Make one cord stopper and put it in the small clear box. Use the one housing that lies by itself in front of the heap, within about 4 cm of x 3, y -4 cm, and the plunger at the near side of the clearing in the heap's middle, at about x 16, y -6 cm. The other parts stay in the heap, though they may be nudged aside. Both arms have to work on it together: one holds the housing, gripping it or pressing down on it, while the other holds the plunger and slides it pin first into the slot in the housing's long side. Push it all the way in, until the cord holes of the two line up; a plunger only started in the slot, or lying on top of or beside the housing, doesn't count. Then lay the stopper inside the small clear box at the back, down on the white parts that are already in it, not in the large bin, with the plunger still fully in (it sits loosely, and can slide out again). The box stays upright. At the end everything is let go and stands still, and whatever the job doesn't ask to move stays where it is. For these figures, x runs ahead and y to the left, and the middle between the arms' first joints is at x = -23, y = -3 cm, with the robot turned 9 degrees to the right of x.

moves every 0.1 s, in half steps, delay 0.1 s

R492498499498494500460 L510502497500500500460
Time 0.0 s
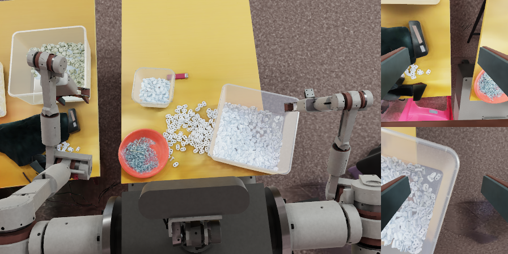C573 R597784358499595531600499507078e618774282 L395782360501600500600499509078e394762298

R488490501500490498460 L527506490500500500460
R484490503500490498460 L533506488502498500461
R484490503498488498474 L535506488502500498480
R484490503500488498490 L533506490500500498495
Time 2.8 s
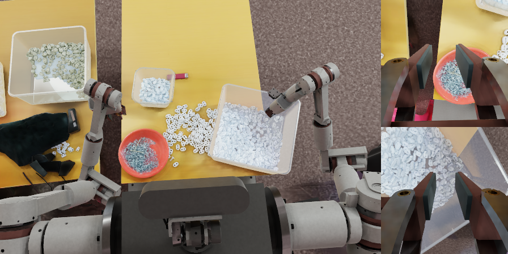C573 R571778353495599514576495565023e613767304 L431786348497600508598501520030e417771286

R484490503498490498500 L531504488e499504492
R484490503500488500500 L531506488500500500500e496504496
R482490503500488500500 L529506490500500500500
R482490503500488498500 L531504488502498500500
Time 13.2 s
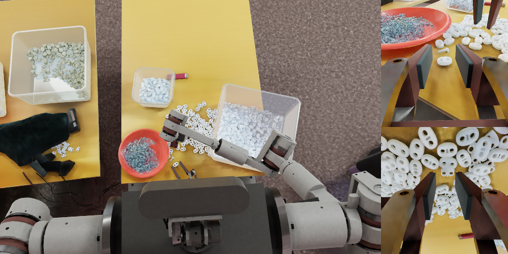C573 R490821346510594532404502526023e565765302 L485819310450538578584501554030e450767210

R498498504
R498496506
R498496506
hold
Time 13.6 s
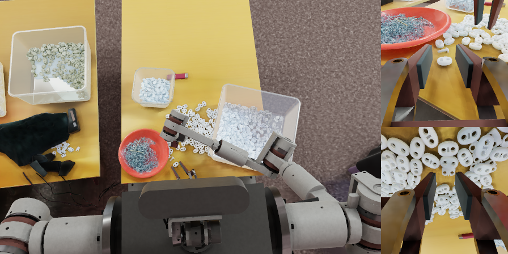C573 R490821346510594532404501527023e565765300 L485819310450538578584501554030e450767210

hold
R500502502 L500506500500496500500
R498504504 L502510502500492500500
R498504504 L504510504500492500500
R498506504 L506508506502494500500
R498504502 L504508504
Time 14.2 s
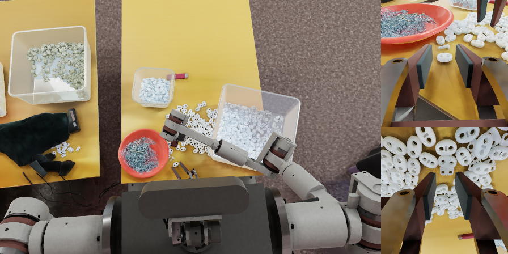C573 R489822346510594533404501527023e564765300 L485822310446539575581501558030e451769216

R500504502500502500500 L504504506500496500500
R500506502 L500504502
R500506500 L501502508
R500506500e495504488 L498506504
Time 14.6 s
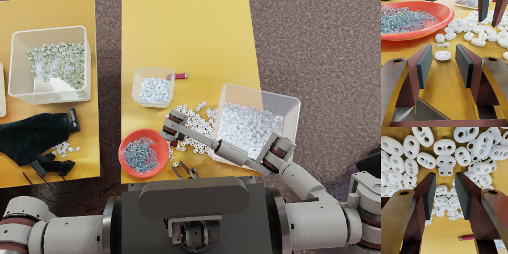C573 R489823347510594532404501527023e564765300 L486823311444539573580501560030e451771223

R498506500e495504488 L498504502
R498506498 L498502502
R500504500 L498502502
L498502504
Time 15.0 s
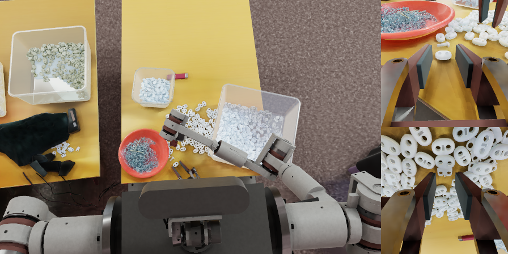C573 R489824347510594533404501528023e564766299 L485823311444538573580501561030e451771224

R500502500 L498500504e501496488
R500502500 L498500504e503496488
R500504500 L498502502
L498502504
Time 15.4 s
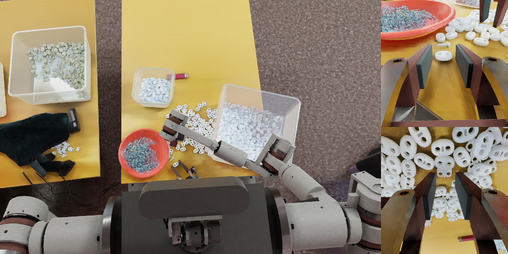C573 R489824347510594533404500527023e564766299 L484824312444538573580501561030e451771223

R500502500 L498500504
R500502500 L496500504e501498488
R500504500 L496500504e501496488
hold
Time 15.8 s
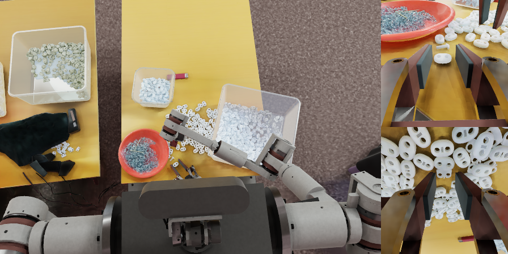C573 R489824347510594533404500527023e564766299 L484824313444538573580500560030e451771223

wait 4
R500500500 L502500498
R502498498
hold
hold
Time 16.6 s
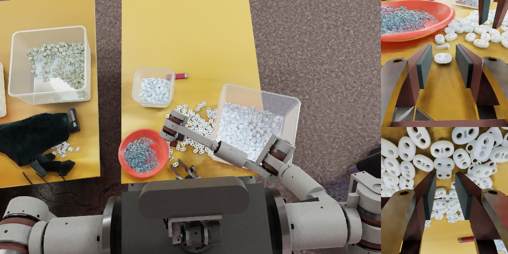C573 R489825347510594533404500527023e564766299 L484824313444538574580500560030e451770222

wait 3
R502500500500500500495 L502500498500500500495
R500500500500500500495 L500500498500500500495
R500500500500500500492 L500500500502500500492
R500500500500500500492 L500500500500500500492
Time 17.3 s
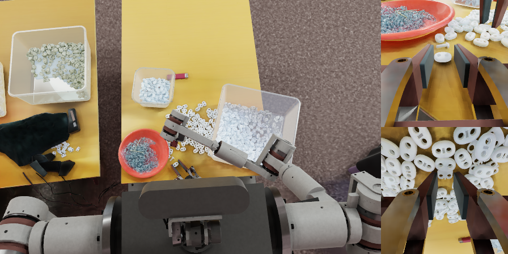C573 R489825347510594533404500527018e564766298 L484824313444538574580500560025e451770223

R500500500500500500493 L500500500500500500492
R500500500500500500494 L500500500500500500492
R500500500500500500495 L500500500500500500495
R500500500500500500495 L500500500500500500495
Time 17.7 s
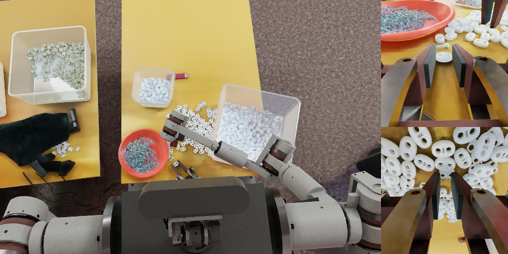C573 R489825347510594533404500527013e564766298 L484824313444538574580500560021e451770223

R500500500500500500495 L500500500500500500506
R500500500500500500506
R500500500
hold
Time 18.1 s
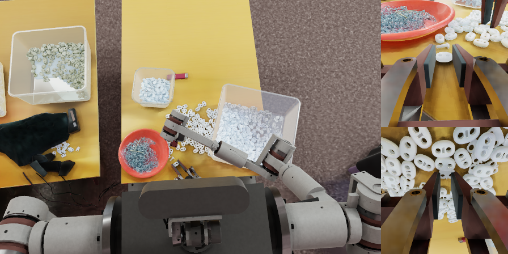C573 R489825347510594533404500527013e564766298 L484824313444538574580500560021e451770223

hold
R500500500500500500514
R500500500500500500510
R500500500500500500507
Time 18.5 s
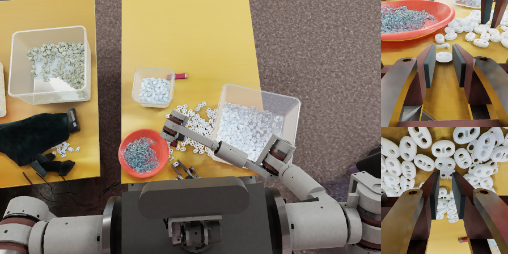C573 R489825347510594533404500527019e564766298 L484824313444538574580500560021e451770223

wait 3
R500502500
R500504500
R500506502
R500506500
hold
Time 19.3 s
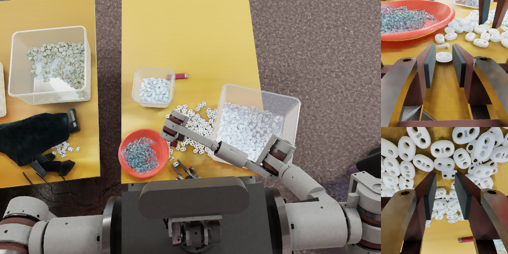C573 R489825347509594533404500527023e564766298 L484824313444538574580500560021e451770223

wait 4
R502502500
R506502498
R506500498
R506500498
R506502498
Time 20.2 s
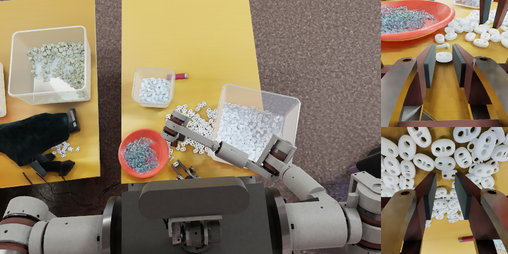C573 R489825347509594533404500527023e565766298 L484824313444538574580500560021e451770223

R500494500
R498488502
R498492502
hold
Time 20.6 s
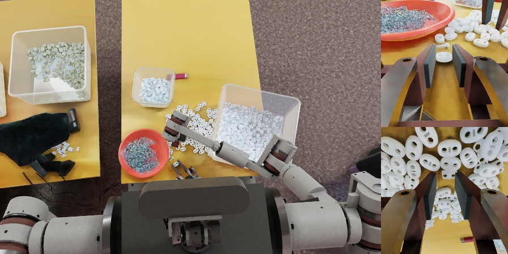C573 R491825347510594533404501528023e565767298 L484824313444538574580500560021e451770223

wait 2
R500496500
R500494500
R498496502
R496498502
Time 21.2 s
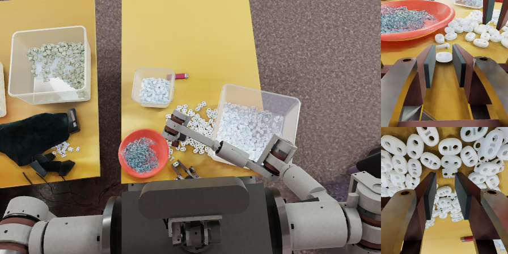C573 R491824347510594533404501528023e565766299 L484824313444538574580500560021e451770223

R496498502
R496500500
R496502500
hold
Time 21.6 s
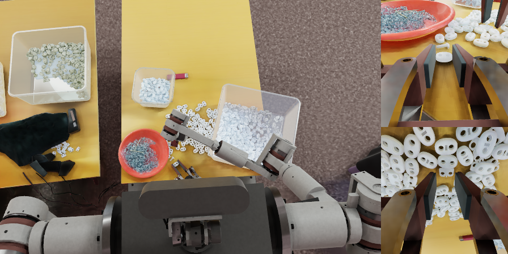C573 R490823347510594533404501528023e564766299 L484824313444538574580500560021e451770223

R500504500
R500506500
R500506500
hold
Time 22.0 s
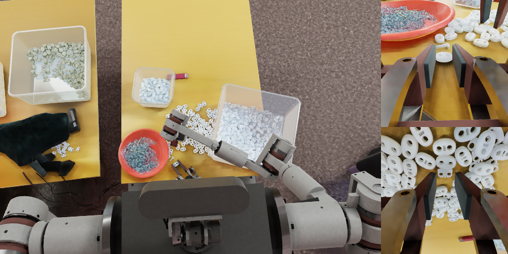C573 R489824347510594533404501528023e564766299 L484824313444538574580500560021e451770223

R500502500
R500504500
R500506500
R500504500
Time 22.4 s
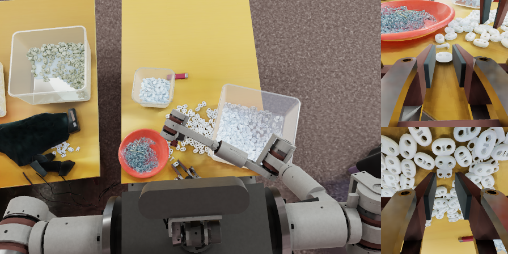C573 R489825347510594533404500527023e564766299 L484824313444538574580500560021e451770223

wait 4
R502502500
R502504498
R502504498
hold
hold
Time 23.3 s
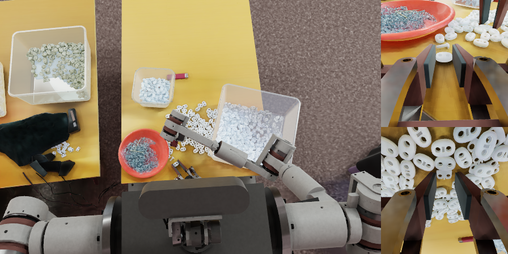C573 R489825347510594533404500527023e564766298 L484824313444538574580500560021e451770223

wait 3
R500502500500500500495
R500502498500500500495
R500500498500500500495
R500500500500500500492
R500502500500500500495
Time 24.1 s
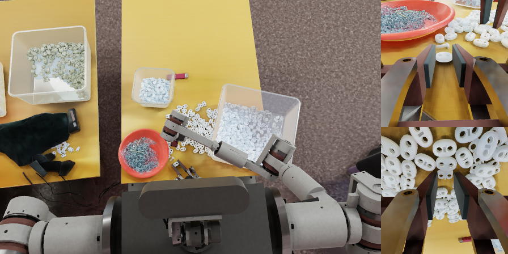C573 R489825347510594533404501527019e564766298 L484824313444538574580500560021e451770223

R500502500500500500492
R500500500500502500493
R500500500500502500495
R500502500500500500495
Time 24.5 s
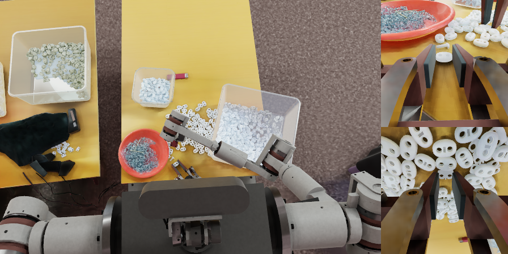C573 R489825347510594533404501527016e564766298 L484824313444538574580500560021e451770223

R500502500500500500506
hold
hold
hold
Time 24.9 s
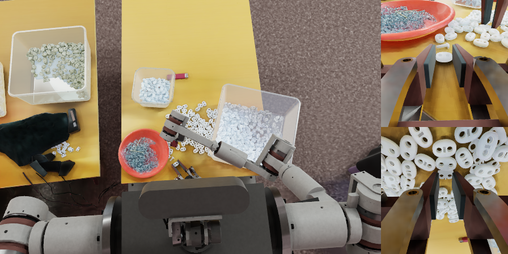C573 R489825347510594533404501528016e564766298 L484824313444538574580500560021e451771223

R500488500 L504494498500504500500
R500476500 L506490496500506500500
R500472500 L506488496500506500500
R500482502 L504492496e504490468
R500484496500516500500 L510496497500514500500e487494457
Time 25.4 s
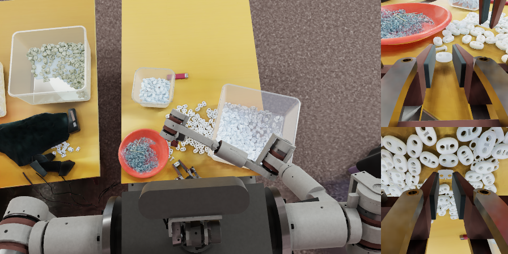C573 R490822347511594533404501528016e563766299 L485822313447538575582500558021e449771221

R501482488500532500500 L517504493498526500500
R495484484500534502500 L520502495500530500500
R499492484500534500500 L518502495500530500500e451502454
R499496486500534500500 L514504495500526500500e463494451
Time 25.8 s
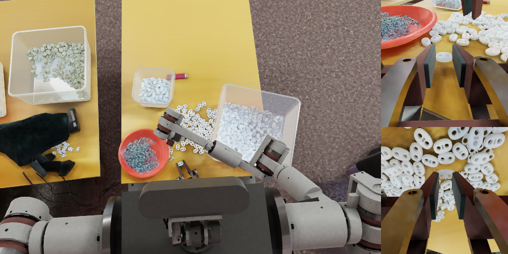C573 R490818345517594530412500548016e558764297 L490821313462538584591500541021e442771214

R499496484500534500500 L509510491500518500500
R499498484498536500500e475484508 L504512496500510500500
R499498484498536500500e479482513 L500512500e505490480
R501494490500534500500 L500506500e516484477
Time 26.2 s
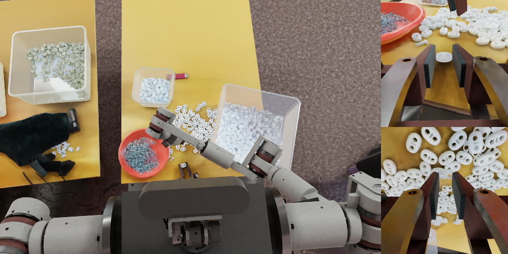C573 R490818341525594523429501571016e552761296 L491823312472538588595500530021e437771208

R499496486500534500500 L498506496
R499498484500536500500
R499498484500536500500e492478529
R501496488500534500500 Le511490485
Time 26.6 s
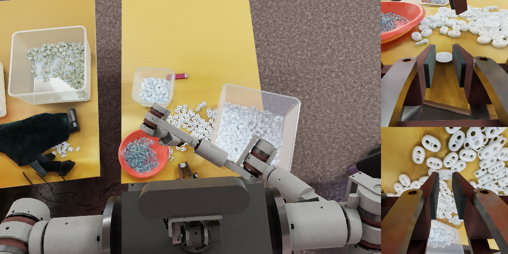C573 R491818338530594516451501587016e547758297 L491824312472538588595500530021e438770205

R503494492502534498500 Le513488483
R501496490500534500500 L498502498
R502496494502534500500
R503498488500536500500
